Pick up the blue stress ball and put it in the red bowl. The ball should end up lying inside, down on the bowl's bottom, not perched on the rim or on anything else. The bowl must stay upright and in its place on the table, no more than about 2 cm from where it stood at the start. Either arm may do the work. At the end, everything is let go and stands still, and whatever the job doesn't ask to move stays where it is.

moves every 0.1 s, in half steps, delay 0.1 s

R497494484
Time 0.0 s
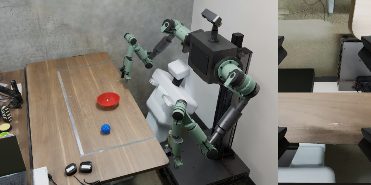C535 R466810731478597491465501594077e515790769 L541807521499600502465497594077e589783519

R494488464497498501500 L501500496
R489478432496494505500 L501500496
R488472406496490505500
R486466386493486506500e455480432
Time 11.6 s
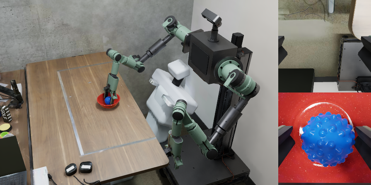C535 R442812670478596485441499581068e496777731 L541807521499600502465497594077e589783519

R503428503
R505414504
R503416503
R503428503
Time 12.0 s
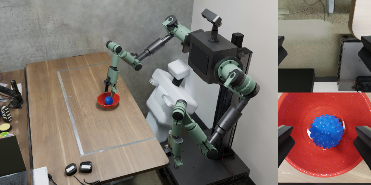C535 R443797671478596485441499581068e491770728 L541807521499600502465497594077e589783519

R502448501
R500466500
R500484500
R500496500
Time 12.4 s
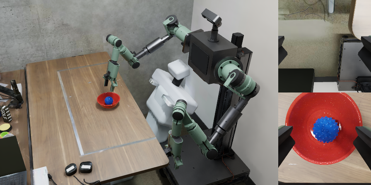C535 R443788671478596485441499581068e488765725 L541807521499600502465497594077e589783519

hold
hold
hold
hold
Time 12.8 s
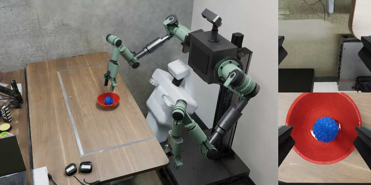C535 R443787671478596485441499581068e487765725 L541807521499600502465497594077e589783519

hold
hold
hold
hold
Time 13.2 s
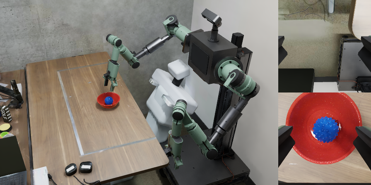C535 R443787671478596485441499581068e487765725 L541807521499600502465497594077e589783519

hold
hold
hold
hold
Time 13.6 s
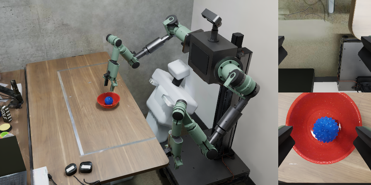C535 R443787671478596485441499581068e487765725 L541807521499600502465497594077e589783519

done
